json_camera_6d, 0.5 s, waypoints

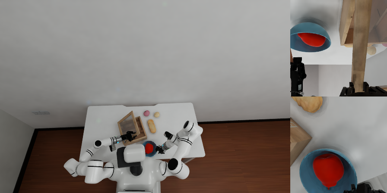R 116 499 1361, -33 55 77, 85 53 -2, 23. L -89 335 1319, 82 -9 57, -38 -83 42, 25. Camera 1523, 2 -52 -85
{"right": {"position": [0.116, 0.499, 1.361], "rotation": [0.415, -0.643, 0.643, 0.848, 0.530, -0.017], "gripper": 0.023}, "left": {"position": [-0.089, 0.335, 1.319], "rotation": [-0.432, 0.557, 0.709, -0.379, -0.826, 0.418], "gripper": 0.025}}

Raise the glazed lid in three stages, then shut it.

{"right": {"position": [0.116, 0.500, 1.361], "rotation": [0.415, -0.643, 0.644, 0.848, 0.530, -0.017], "gripper": 0.023}, "left": {"position": [-0.098, 0.338, 1.309], "rotation": [-0.368, 0.575, 0.730, -0.385, -0.809, 0.443], "gripper": 0.000}}
